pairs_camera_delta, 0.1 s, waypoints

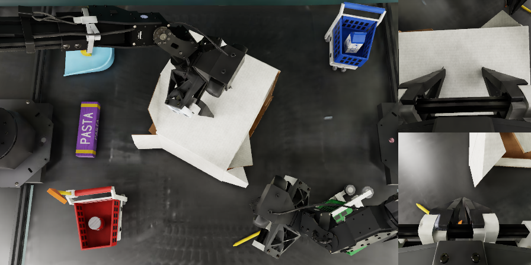R 120 154 738, -53 -10 84, 47 -86 20, 0. L 36 -69 688, 50 44 75, -48 85 -19, 63. Camera 802, -3 -24 -97

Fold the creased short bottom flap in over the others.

R: position x=-16 y=+13 z=-2 rotation rx=-0.3 ry=+0.2 rz=+0.8 | L: position x=-9 y=+2 z=+14 rotation rx=+0.3 ry=-2.2 rz=+1.3 grip=-1
